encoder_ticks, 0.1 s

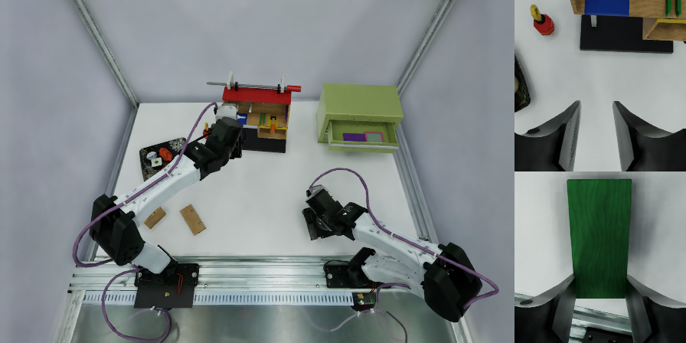R joints 42 58 29 -41 8 24, 142 -193 36, 36 12 -92, 29 -96 -1, 52. L joints -39 87 75 -29 -28 -23, 364 102 221, 82 -6 -56, -6 -100 2, 36. Camera -174 2 951, 51 1 -86, 1 -100 -1
2521,2708,2376,1583,2139,2321,52,1601,3035,2902,1717,1729,1783,36

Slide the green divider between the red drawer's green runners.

2518,2688,2426,1518,2140,2324,11,1601,3035,2902,1717,1729,1783,36
